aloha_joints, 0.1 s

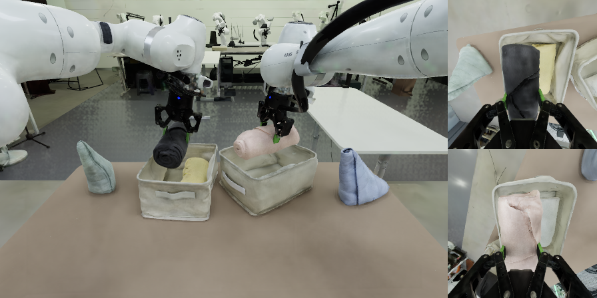R joints 12 15 10 -93 0 119 82, 643 -160 200, 17 10 -98, -85 -49 -20, 68. L joints -13 27 -20 -72 19 91 -30, 612 143 206, 1 20 -98, -4 -98 -20, 66. Camera -101 -14 556, 88 1 -48, 0 -100 0
[-0.223, 0.477, -0.350, -1.253, 0.333, 1.593, -0.517, 0.76, 0.207, 0.255, 0.175, -1.626, 0.004, 2.072, 1.430, 0.79]

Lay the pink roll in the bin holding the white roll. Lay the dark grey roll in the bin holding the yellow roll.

[-0.197, 0.455, -0.349, -1.375, 0.328, 1.693, -0.526, 0.30, 0.213, 0.290, 0.173, -1.665, -0.006, 2.153, 1.445, 0.32]
